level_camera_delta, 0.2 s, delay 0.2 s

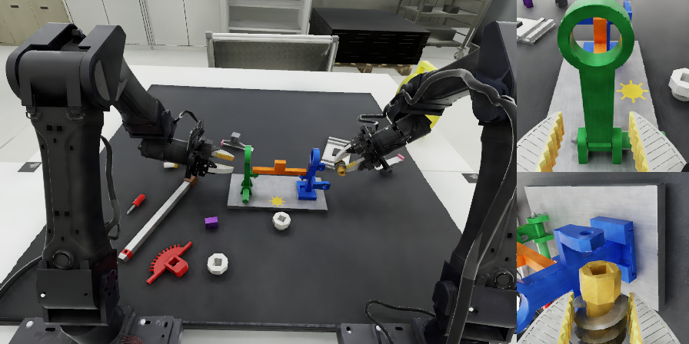R 221 419 524, -75 66 1, 65 75 -15, 27. L -58 421 517, 96 26 1, 0 1 -100, 35. Camera 522, 2 65 76, 100 -4 0

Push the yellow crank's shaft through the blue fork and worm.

R483509492510492520473 L500500500500500500501
